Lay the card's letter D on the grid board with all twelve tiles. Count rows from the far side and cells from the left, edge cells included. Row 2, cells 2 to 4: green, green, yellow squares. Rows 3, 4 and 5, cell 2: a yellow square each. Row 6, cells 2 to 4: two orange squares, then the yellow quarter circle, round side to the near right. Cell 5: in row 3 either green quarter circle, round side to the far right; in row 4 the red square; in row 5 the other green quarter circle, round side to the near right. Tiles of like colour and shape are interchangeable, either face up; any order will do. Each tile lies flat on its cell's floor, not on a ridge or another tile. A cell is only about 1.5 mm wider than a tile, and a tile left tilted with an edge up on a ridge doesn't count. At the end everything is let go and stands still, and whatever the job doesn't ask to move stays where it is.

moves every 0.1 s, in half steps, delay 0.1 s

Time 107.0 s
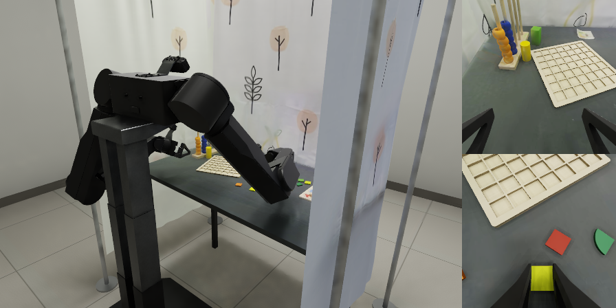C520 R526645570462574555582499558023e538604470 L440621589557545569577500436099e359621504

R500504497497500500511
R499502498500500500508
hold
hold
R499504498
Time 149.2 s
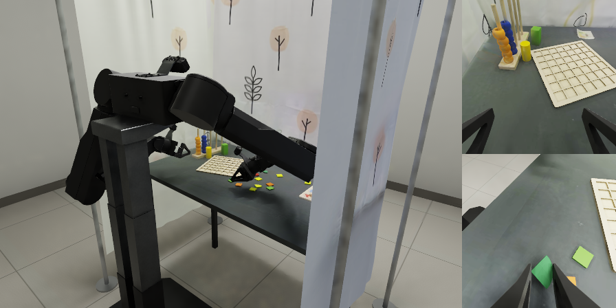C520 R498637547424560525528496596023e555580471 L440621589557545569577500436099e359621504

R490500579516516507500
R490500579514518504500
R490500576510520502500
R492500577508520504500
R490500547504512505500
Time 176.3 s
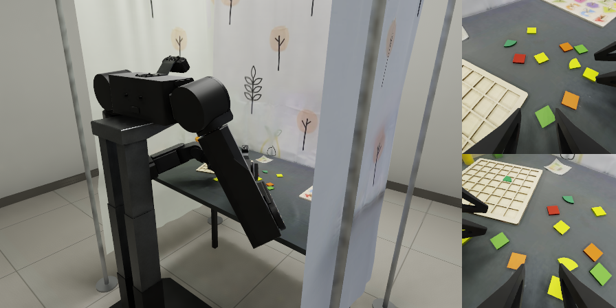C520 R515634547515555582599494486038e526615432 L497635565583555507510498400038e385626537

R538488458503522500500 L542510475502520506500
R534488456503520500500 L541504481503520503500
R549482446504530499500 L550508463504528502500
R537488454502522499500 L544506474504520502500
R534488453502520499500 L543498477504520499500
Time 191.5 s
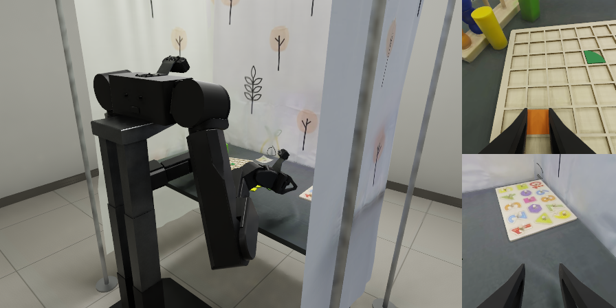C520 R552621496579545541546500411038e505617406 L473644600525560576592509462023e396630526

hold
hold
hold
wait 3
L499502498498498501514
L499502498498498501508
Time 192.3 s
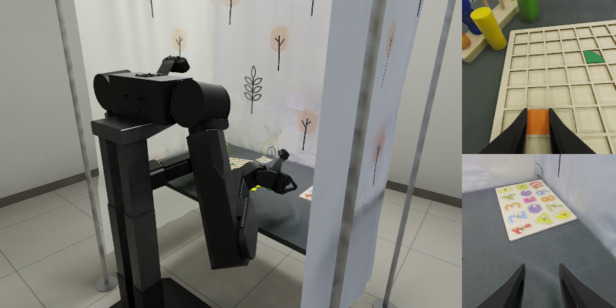C520 R552621496579545541546500411038e505617406 L472645600525560576592509462025e395630527

hold
L504502499
L504502499
L504502499
L504496502503502497500
L507492505507502496500
L505486509510500494507
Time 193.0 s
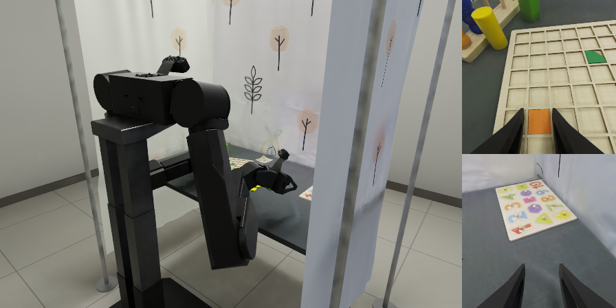C520 R552621496579545541546500411038e505617406 L473644600526559577592509462031e395630527

L503482510510498494507
L505482509510500494505
L506478510513500494500
L521476485509508492500
L535472461507516489500
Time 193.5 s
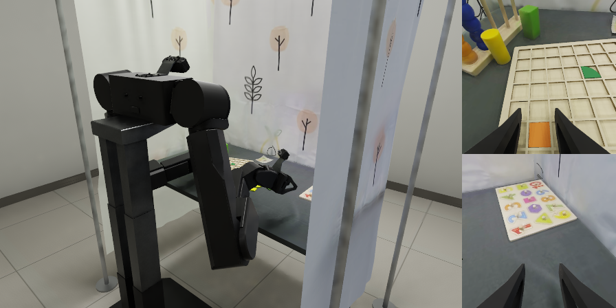C520 R552621496579545541546500411038e505617406 L474640602529550582592509462037e395630527

L540478438498520491500
L535484429491520495500
L530484439492518494500
L527484439491516495500
L521488438487514497500
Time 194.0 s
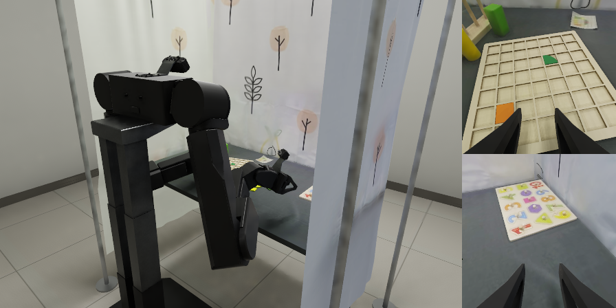C520 R552621496579545541546500411038e505617406 L482640589542554573585505448037e393630524

L521484444491514495500
L519484458493510495500e497500497
L510490465492506499500e498500501
L504494473491504502500
L502492483493504501500
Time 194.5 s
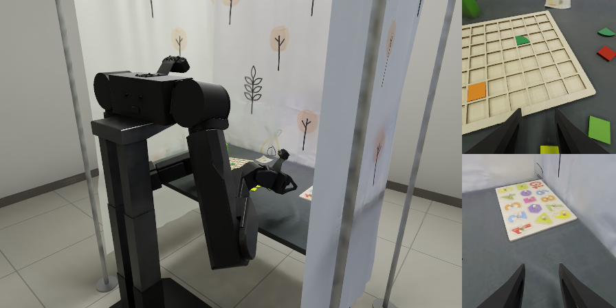C520 R552621496579545541546500411038e505617406 L485641577547562563580501439037e393630523

L501494486494502499500
L501494486497502500500
L501492489497502500500
L498494488496502501500
L495494491496500501500
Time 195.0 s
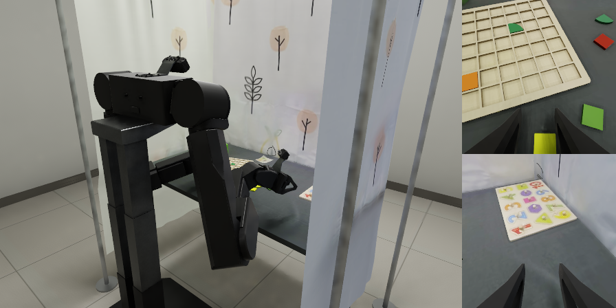C520 R552621496579545541546500411038e505617406 L485643574546568558578500438037e393630523

L495496491496500501500
L498494494
L500490497
L500488497
L500490500
L500490497
L500488500
L500490500
L500488500
L500488500
L500488500
L500488500
L500488500
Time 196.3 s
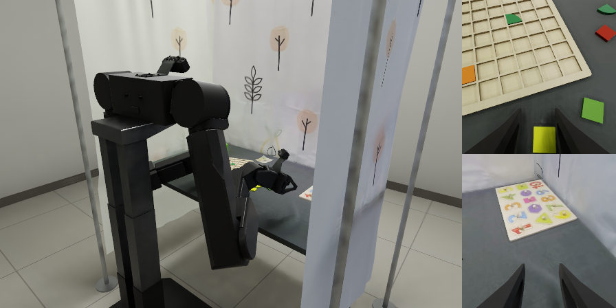C520 R552621496579545541546500411038e505617406 L484644573544571555578500438037e393630523

L500492500
hold
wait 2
L502502493497502500500
L504506489494504499500
L501510486491504502500
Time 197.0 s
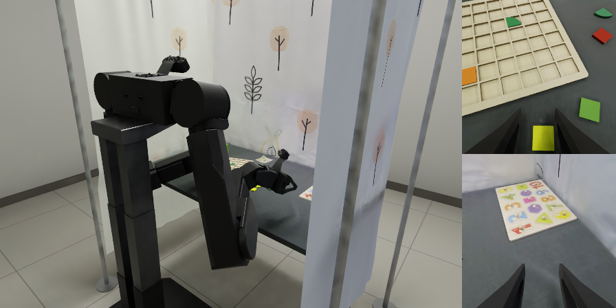C520 R552621496579545541546500411038e505617406 L484643572546570555578499437037e393630522

L496514485490502506500
L495512488491502505500
L497510490494502505500
L495508491494500505500
L496508493494500505500
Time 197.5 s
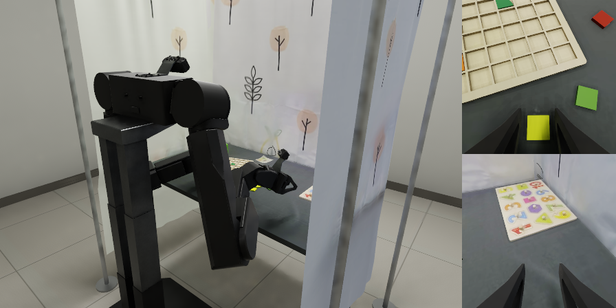C520 R552621496579545541546500411038e505617406 L483646569543576548577497436037e392630522

L495508494494500505500
L495506494495500504500
L497504497497500503480
L499504498500500503480e498498510
L500504500500500503490
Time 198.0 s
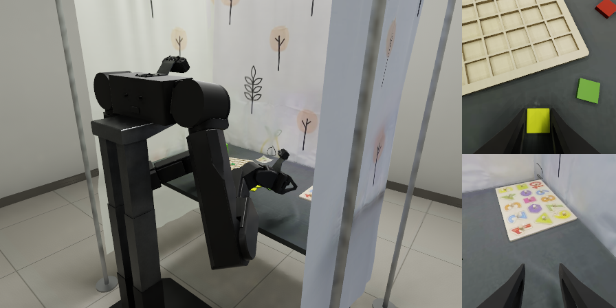C520 R552621496579545541546500411038e505617406 L482647568541579546577497436025e392630522

L503502500501502502495
L501502504501502502495
L501502504501502502495
L506496510506502498505
L510490515510500494500
L515482524514500488500
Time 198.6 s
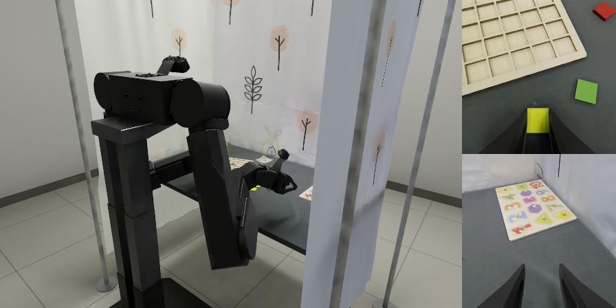C520 R552621496579545541546500411038e505617406 L483646568543577547577497436023e392630523

L522474529520500483500
L519468541523498481500
L516468547523496481500
L504480564518490485500
L493494579511486488500
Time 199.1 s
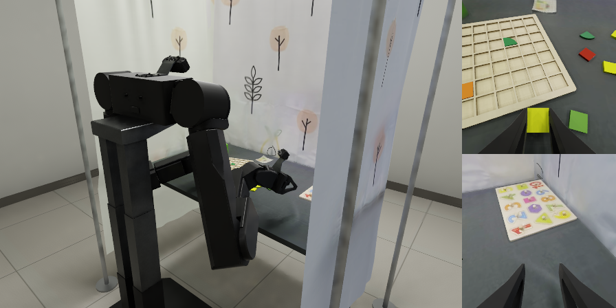C520 R552621496579545541546500411038e505617406 L488638575554559560577494436023e392630523

L490500579509486492500
L484496581509484495500
L481502581505484493500
L481500581505484493500
L476500580506484495500
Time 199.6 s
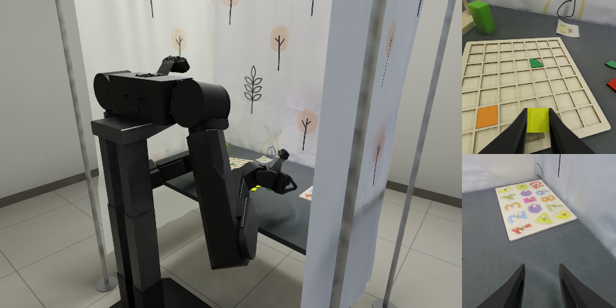C520 R552621496579545541546500411038e505617406 L484638590551550569583490445023e392630526

L479500572503486495500
L479500565503486497500
L483498558503488497500
L491498539503494497500
L488502533500494500500
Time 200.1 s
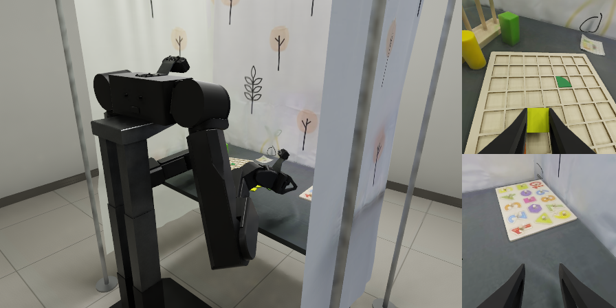C520 R552621496579545541546500411038e505617406 L480638602547546575588487454023e393629529

L487506532496492501500
L488504533496492501500
L492502530497494500500
L492502528
L492502525498496501500
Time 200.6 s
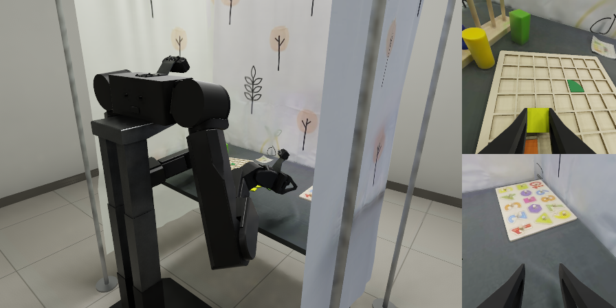C520 R552621496579545541546500411038e505617406 L478640606544549575589485458023e393629530

L494504521497496503500
L497504515495498504500
L499502514
L498496517
L500494518
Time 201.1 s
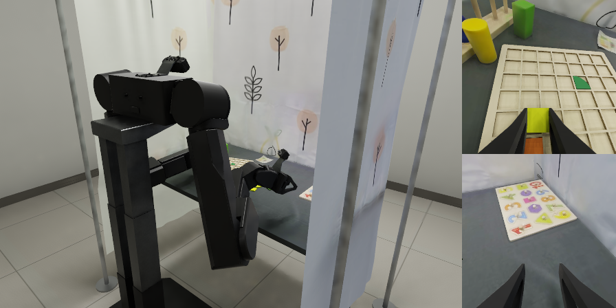C520 R552621496579545541546500411038e505617406 L477642606543552574590485459023e393629530

L500494518
L500494518
L500496518
L498496517
L499496514
L498498510
L498498510
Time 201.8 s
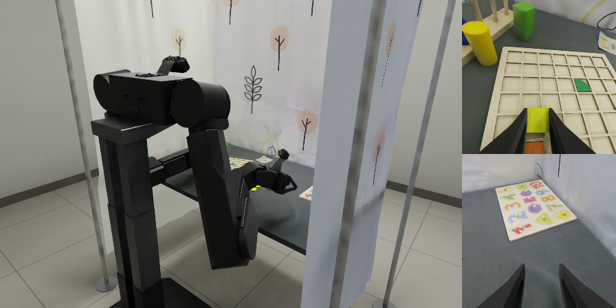C520 R552621496579545541546500411038e505617406 L477642607542552574590486459023e393629531

L498498510
L498498510
L498498510
L499498508
L502496506
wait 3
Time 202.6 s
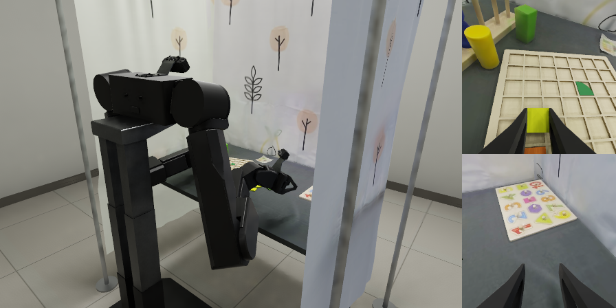C520 R552621496579545541546500411038e505617406 L476641608542552575590486459023e394629532

hold
L498508494494500502500
L496514493490500503500
L498508494494500502500
L497506497496500501500
L496508495494498502500
L495508494494498502500
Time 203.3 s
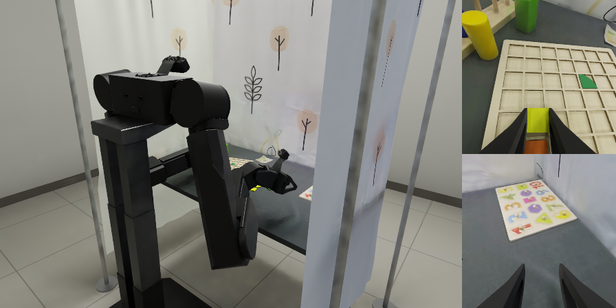C520 R552621496579545541546500411038e505617406 L476644607540557571591485461023e394629532

L498508494494500502500
L496506495495500504500
L492506496498498504500
L492506496
L496506495
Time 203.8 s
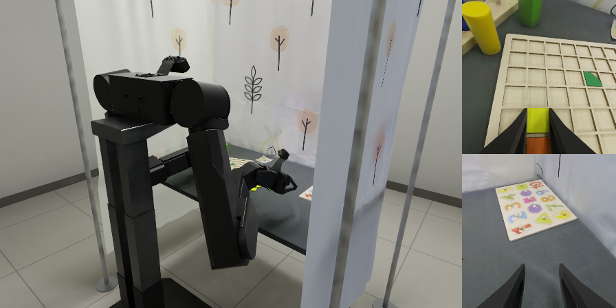C520 R552621496579545541546500411038e505617406 L475645607538560570591485462023e394629533

L496504495
L496506495
L496506495
L496504495
L496504495
L496506495
L496504495
L496506495
L496504495
L496504495
L496504495
L496504495
L496506495
L497504497
hold
L499502496
L498502494500498500500
L498500494
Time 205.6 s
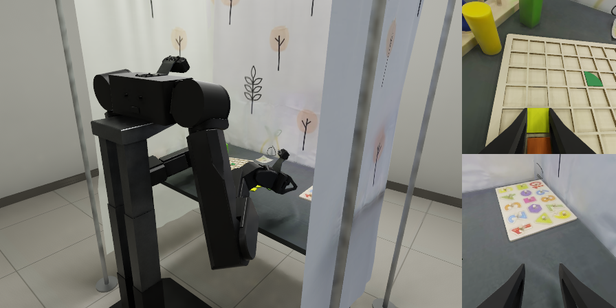C520 R552621496579545541546500411038e505617406 L475644607538560570592486463023e394629533

L501500492500498500500
L501502492
L502504490
L504504489
L504504489
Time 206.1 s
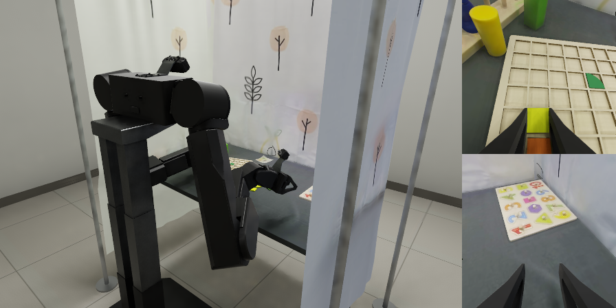C520 R552621496579545541546500411038e505617406 L473644608536560571592487464023e394629532

L504504489
L504502489
L504502489
L502504490
L502504490
L502504490
L502504490
L502504490
L504504492
L503502495
L502500496
L502502496
L502502496
L502502496
L502502496
L502500496
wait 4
L497500500
L494500502501498502500
L496500501
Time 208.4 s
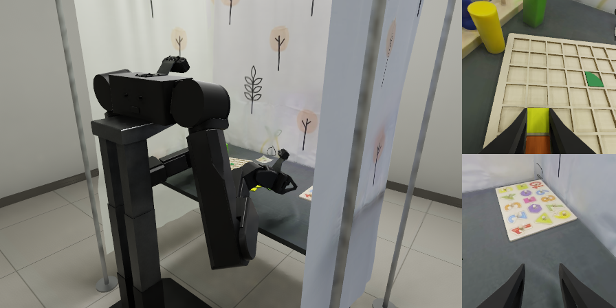C520 R552621496579545541546500411038e505617406 L473645607536560571592487464023e394629532

hold
hold
hold
L498500501500500500514
L500500500500500500508
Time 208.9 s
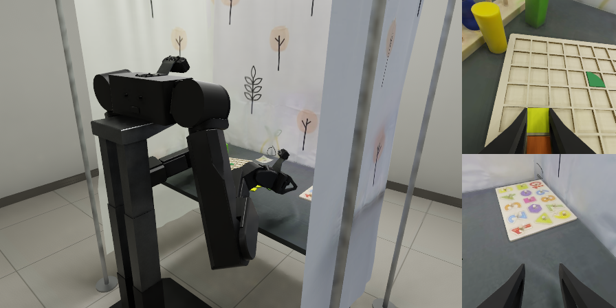C520 R552621496579545541546500411038e505617406 L473645607535560572593487465025e394629531

hold
hold
hold
hold
L502494506504500499500
L503488510507498496500
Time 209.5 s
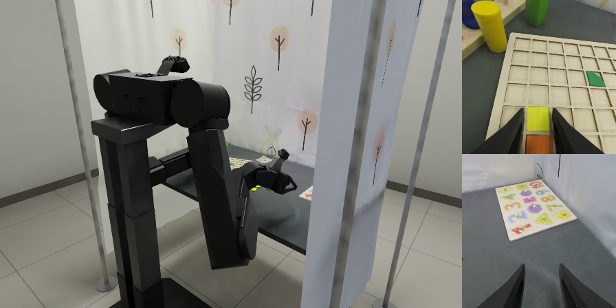C520 R552621496579545541546500411038e505617406 L473645607535560572593487465031e394629531

L505484512510500497507
L505482512512500495507
L506480513513500497505
L507480512513500497500
L530478493512510498500
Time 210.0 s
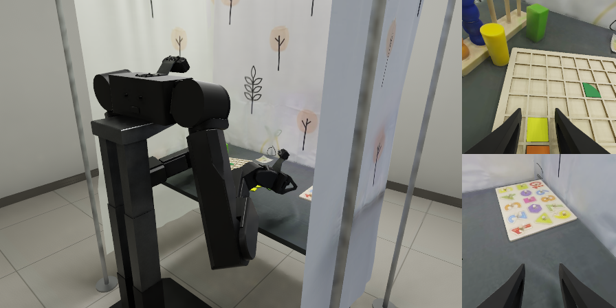C520 R552621496579545541546500411038e505617406 L474641609536552577593488465037e394629531

L555478472510520499500
L545482476506516498500
L541486471502516499500
L549488462500520503500
L554488455501522504500
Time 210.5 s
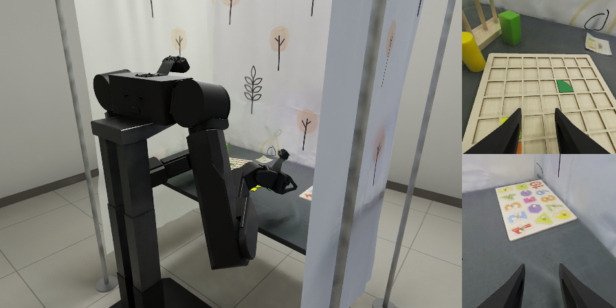C520 R552621496579545541546500411038e505617406 L482639603546549574588490453037e395629531

L552486454501522504500
L553486448501524504500
L551484452501522502500
L550484451501522504500
L549484446502524506500
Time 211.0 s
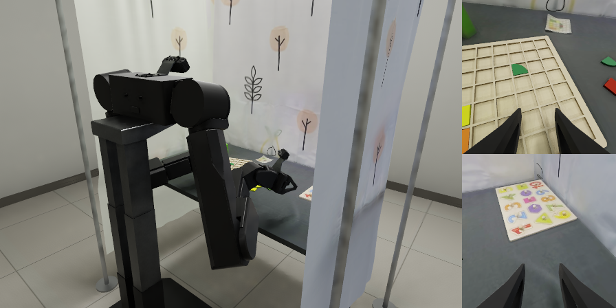C520 R552621496579545541546500411038e505617406 L493641589555555563577494437037e397629532

L549480449503524503500
L546480452503522503500
L541480455504520505500
L536480459503518503500
L530480470503514500500
